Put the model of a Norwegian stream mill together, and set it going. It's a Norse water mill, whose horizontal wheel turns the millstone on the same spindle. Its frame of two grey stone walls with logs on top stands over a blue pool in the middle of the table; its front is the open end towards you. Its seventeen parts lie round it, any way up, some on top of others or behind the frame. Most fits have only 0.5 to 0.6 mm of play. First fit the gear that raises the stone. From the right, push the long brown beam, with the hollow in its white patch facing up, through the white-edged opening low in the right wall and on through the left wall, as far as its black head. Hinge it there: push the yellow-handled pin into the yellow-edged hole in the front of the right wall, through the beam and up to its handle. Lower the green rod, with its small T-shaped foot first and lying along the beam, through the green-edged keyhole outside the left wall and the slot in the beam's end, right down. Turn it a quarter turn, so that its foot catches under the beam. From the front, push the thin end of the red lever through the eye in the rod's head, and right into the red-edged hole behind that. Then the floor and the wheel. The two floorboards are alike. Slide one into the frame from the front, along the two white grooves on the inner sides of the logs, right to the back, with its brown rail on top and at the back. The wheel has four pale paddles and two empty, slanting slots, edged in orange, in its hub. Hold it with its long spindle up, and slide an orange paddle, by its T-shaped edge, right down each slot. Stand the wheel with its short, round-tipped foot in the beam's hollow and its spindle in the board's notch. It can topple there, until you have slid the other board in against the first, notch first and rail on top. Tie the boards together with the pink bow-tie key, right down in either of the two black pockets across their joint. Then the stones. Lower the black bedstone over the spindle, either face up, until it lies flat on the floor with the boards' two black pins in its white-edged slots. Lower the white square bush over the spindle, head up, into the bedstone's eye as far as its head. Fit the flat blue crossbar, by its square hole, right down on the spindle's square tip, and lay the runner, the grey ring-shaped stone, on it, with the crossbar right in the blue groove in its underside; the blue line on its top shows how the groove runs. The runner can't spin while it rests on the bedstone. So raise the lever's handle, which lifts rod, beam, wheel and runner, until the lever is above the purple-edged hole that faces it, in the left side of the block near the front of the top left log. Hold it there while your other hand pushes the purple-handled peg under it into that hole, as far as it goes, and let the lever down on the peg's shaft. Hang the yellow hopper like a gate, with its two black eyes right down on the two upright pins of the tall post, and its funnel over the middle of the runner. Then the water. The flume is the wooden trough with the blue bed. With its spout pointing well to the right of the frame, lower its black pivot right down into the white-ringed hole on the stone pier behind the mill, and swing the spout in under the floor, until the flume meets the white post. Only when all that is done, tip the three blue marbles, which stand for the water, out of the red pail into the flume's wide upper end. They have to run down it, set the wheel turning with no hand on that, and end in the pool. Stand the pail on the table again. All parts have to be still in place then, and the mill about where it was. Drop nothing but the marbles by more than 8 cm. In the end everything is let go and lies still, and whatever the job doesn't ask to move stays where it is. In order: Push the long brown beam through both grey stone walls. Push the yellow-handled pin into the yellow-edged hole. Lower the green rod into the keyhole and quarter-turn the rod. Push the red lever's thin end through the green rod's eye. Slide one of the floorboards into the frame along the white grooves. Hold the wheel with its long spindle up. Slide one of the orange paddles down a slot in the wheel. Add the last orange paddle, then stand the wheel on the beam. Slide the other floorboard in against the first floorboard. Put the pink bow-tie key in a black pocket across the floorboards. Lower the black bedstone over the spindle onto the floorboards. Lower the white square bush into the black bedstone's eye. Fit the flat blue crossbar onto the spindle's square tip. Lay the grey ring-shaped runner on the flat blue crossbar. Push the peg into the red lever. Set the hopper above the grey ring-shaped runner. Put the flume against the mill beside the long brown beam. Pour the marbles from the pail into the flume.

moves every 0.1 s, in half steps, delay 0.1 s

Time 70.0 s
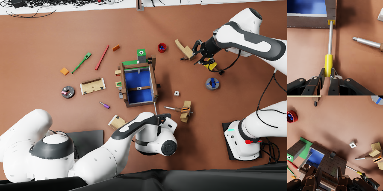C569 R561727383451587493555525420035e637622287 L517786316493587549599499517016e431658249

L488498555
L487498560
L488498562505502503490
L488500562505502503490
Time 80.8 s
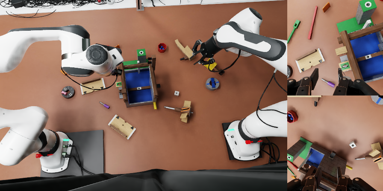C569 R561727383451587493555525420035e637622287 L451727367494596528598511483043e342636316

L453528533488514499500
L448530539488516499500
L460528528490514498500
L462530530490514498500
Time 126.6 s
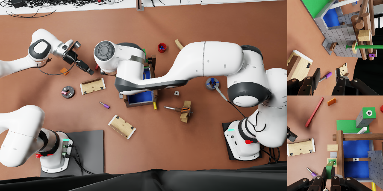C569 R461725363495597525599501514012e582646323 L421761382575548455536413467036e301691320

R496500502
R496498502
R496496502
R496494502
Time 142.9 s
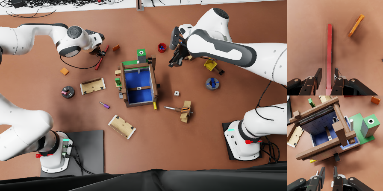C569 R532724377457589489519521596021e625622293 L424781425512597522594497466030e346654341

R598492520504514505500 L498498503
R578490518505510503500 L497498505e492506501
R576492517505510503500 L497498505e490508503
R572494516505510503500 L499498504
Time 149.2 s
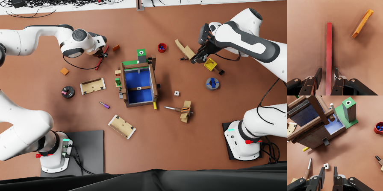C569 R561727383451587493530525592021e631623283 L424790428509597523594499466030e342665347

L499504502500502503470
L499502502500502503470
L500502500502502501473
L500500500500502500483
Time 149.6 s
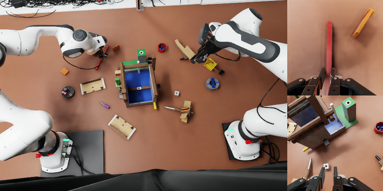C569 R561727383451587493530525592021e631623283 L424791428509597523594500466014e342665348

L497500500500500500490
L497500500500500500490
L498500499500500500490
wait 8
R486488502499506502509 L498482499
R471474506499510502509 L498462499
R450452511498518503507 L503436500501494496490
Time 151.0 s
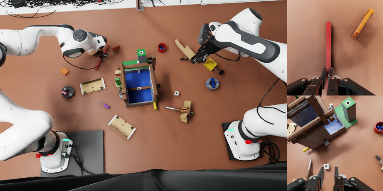C569 R560726383451587493532526591027e631623283 L424791428509597523594500466010e342664347

R438434515498524503500 L506412499501486491490
R420414520497532505500 L515398496502474484490
R412400521495538507500 L522396489502464480490e483448454
R402392524494542508500 L534400483500458476490e487452456
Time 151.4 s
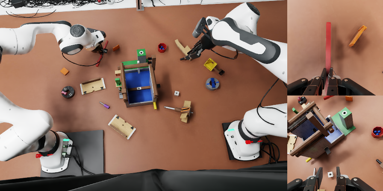C569 R551716385449586497542528586031e630624282 L427781431512596525596495473010e341661345

R398388526494544508500 L545404478501456471490
R396390529493544510500 L552408478497456469490
R395394534493544510500 L555410478499456467490
R395400541493544510500 L555410478497456466490
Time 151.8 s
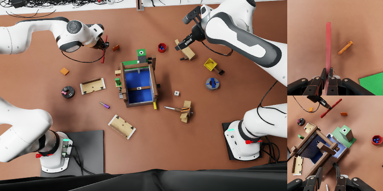C569 R536699387446584505558534574031e629624281 L434768431519594529598481495010e340657341

R392406546492544511500 L553412476496456468490
R383416552491544513500 L554412475494456467490
R376424554490542515500 L554412475494456467490
R380452555490538515500 L550418474495458469490
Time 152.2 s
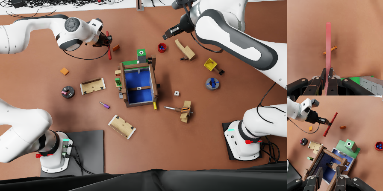C569 R520684391443581515571539558031e625624283 L443756430528590533592465516010e341653338

R386476554490534515500 L546424473494462471490
R405496551491526513500 L535438475495468477490
R419520548492524511500 L537434472494468474490
R429536545492522511500 L542428471492464470490
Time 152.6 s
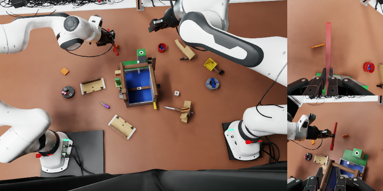C569 R505679396442579521578545544031e621623292 L451745428535586536582453533010e343648335

R449532535493516510500 L547420467490462466490
R467520526494508508500 L549418466488460465490
R483506520498504506500 L547418465488460465490
R493498517 L545418463488460465490
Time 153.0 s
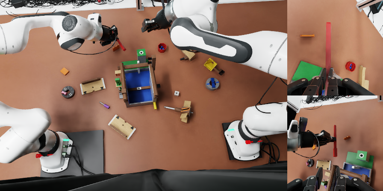C569 R498684399441578523579549537031e619623300 L459734425543581539565442550010e345645332

R494496513 L543420460487462464490
R495498511 L540420457485462465490
R496500509 L535422454484462464490
R498502506 L531424453484464467490
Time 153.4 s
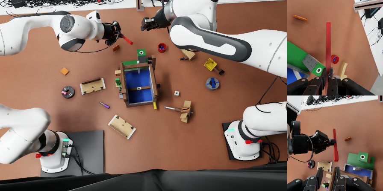C569 R497683400441577524579550536031e619623301 L467722421551575542542436564010e347640327

R499502504 L518448464488474475490
L510456465489478478490
L506462467489480480490
L506462467489480480490
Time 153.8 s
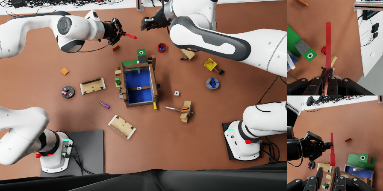C569 R497683401440577524579550536031e619623302 L472712417555570545523435573010e349636321

L505466469490484483490
L510476475492486484490
L514482480493488485490e521480471
L514488483494488488490
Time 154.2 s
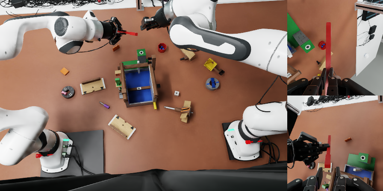C569 R497683401440577524579550536031e619623302 L473707414558567546512437577010e348634318

L513490485494490488490
L514490488494490491490
L512490489494490491490
L512490489494492491490
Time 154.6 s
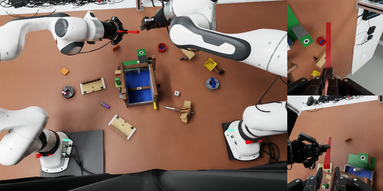C569 R497683401440577524579550536031e619623302 L475705413560565547505439579010e351633316

L510494490497494493490
L507496490498496496490e521486481
L504498491
L502502490
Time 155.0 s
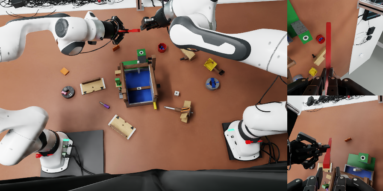C569 R497683401440577524579550536031e619623302 L477703413560564547500441581010e352632316

L500502490
L499502492
L497502493
L498502496
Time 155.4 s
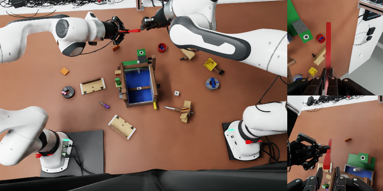C569 R497683401440577524579550536031e619623302 L477703413560564547500441581010e353631314

hold
hold
hold
hold
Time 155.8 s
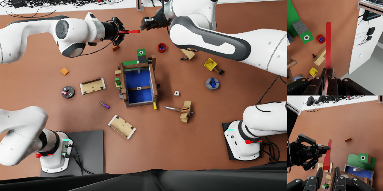C569 R497683401440577524579550536031e619623302 L477704412560564547500441580010e354631314

hold
R504504501492506511500
R506508502484512523500
R510512502476518534500
R517514504472520536500
R520514502472520536500
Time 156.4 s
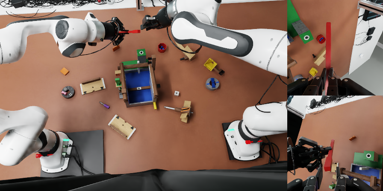C569 R497684401433571521574562527031e620623302 L477704412560564547500441580010e354631314

R520512499471520538500
R520508499469518537500
R521508498467518536500
R521508495466516535500
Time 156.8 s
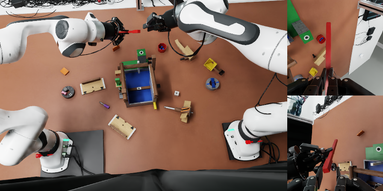C569 R499685403422560517562578509031e621623302 L477704412560564547500441580010e354631314

R519508491465512536500
R516508487462508537500
R516506487462506537500
R514506488459506537500
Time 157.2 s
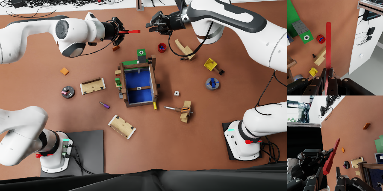C569 R502687404413548514547588490031e622622303 L477704412560564547500441580010e354631314

R511506488459504537500
R508510489457502536500
R506512492457502536500
R502514494456500538500
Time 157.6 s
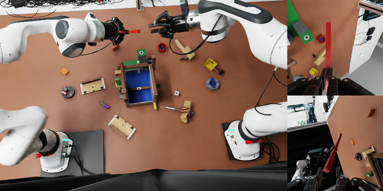C569 R504688404407535509531591471031e623622305 L477704412560564547500441581010e354631314

R498514496455500537500
R492514497453498538500
R490512498452496537500
R487510498450494536500
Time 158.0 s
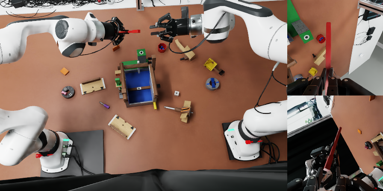C569 R504690403402520504516587453031e623623310 L477703412560564547500441581010e354631314

R486508500450494536500
R484504501450494536500
R483500503449492535500
R482496505449490535500
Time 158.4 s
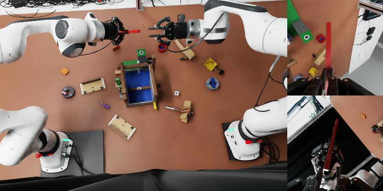C569 R502693402400505498506576436031e623624319 L477703412560564547500441581010e354631314

R481492506449488535500
R485488511462492527500
R490488515475496519500
R492486514484498513500
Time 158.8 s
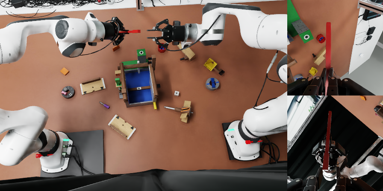C569 R501694401401492493501563422031e623627327 L477703412560564547500441581010e354631314

R495482511488498511500
R499482509490500507500
R500484507490500507500
R500490507491500506500
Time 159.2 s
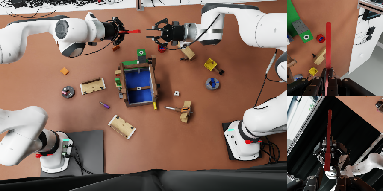C569 R500693402401489493500560420031e622628329 L477703412560564547500441581010e354631314

R499496504495500504500
hold
hold
hold
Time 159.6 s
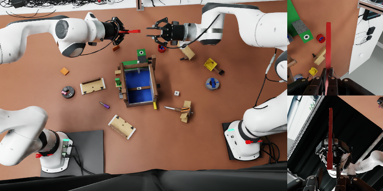C569 R500692403401487493498558418031e622628330 L477703412560564547500441581010e354631314

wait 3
R494498498
R487498498
R478496499500500500500
R472498498498502499500
